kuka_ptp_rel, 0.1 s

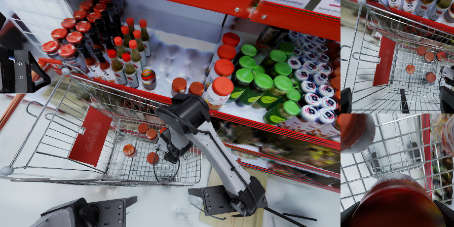R joints 36 157 49 28 -3 -27, 222 -58 -264, 10 14 -99, 89 -46 2, 66. L joints 11 76 99 -83 6 12, 276 265 319, 49 -1 -87, -5 -100 -1, 87. Camera 56 6 562, 44 -10 -89, -11 -99 5

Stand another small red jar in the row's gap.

R: PTP_REL {A1 -0.38, A2 -5.52, A3 -1.90, A4 -3.28, A5 -0.16, A6 0.08}
R: GRIP(40.3)
L: GRIP(86.5)
